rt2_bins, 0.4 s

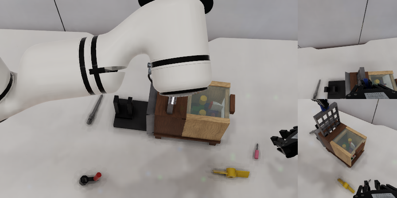R 324 -207 176, 37 28 -88, 59 -80 -1, 19. L 430 12 246, 49 -5 -87, -9 -100 0, 10. Camera 94 51 776, 46 2 -89, 4 -100 0

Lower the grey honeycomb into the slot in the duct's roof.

0 128 128 128 128 128 128 177 128 128 120 128 128 128 255
